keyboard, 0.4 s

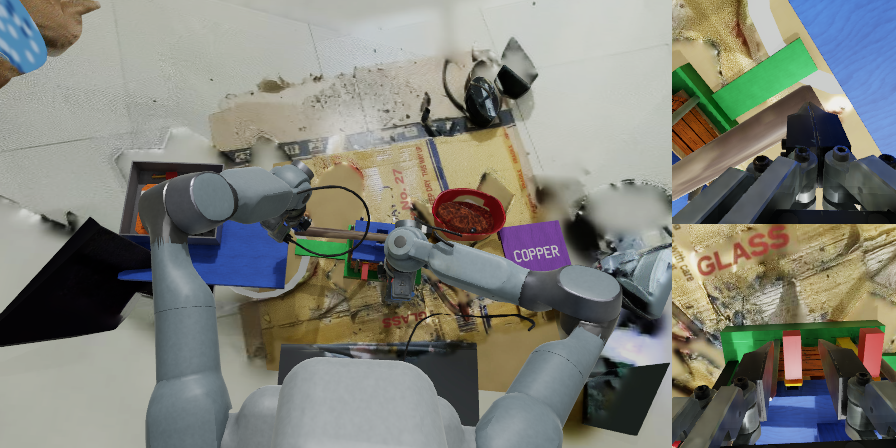R 164 1339 304, 0 100 0, -100 0 10, 31. L -89 1337 444, 0 100 0, -81 0 59, 0. Camera 1518, 1 95 33, 100 -1 0

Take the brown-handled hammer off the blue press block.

R> r1 s1 L> d1 r6 w1
